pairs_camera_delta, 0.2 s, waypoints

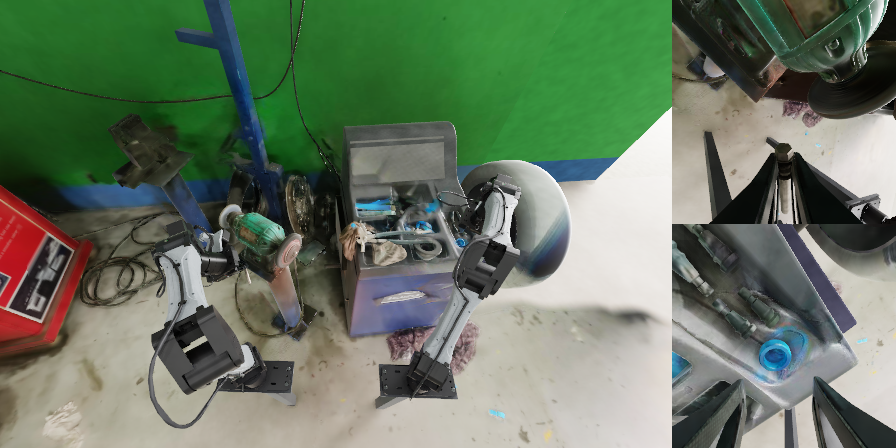R 467 29 932, 7 46 89, 86 42 -29, 47. L -277 125 786, 40 21 89, 83 -49 -26, 12. Camera 1676, 0 -62 -79

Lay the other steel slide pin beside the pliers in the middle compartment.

R: position x=-1 y=+6 z=+22 rotation rx=-2.9 ry=+8.6 rz=+12.7 grip=-5 | L: position x=+75 y=-4 z=-16 rotation rx=+6.0 ry=+9.8 rz=+9.8 grip=-12
